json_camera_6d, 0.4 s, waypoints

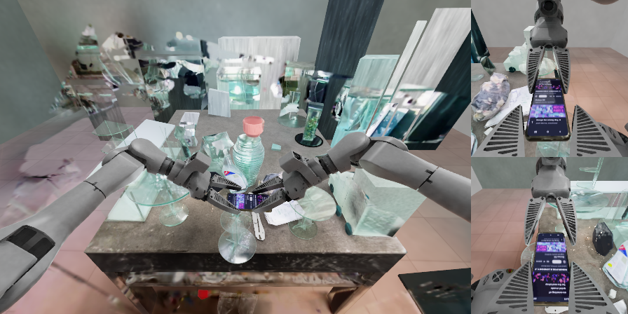R 73 147 648, -76 50 42, 6 -59 81, 71. L 5 143 649, 85 45 27, -5 58 -81, 93. Base. Camera 725, -1 -81 -59
{"right": {"position": [0.073, 0.147, 0.648], "rotation": [-0.647, -0.637, -0.418, 0.056, -0.587, 0.808], "gripper": 0.071}, "left": {"position": [0.005, 0.143, 0.649], "rotation": [0.523, -0.675, -0.521, -0.055, 0.583, -0.810], "gripper": 0.093}, "base": [0.000, 0.000, 0.000]}

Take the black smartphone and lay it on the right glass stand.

{"right": {"position": [0.132, 0.132, 0.650], "rotation": [-0.620, -0.708, -0.338, 0.233, -0.577, 0.783], "gripper": 0.031}, "left": {"position": [-0.033, 0.111, 0.630], "rotation": [0.447, -0.748, -0.491, 0.133, 0.598, -0.790], "gripper": 0.094}, "base": [0.000, 0.000, 0.000]}
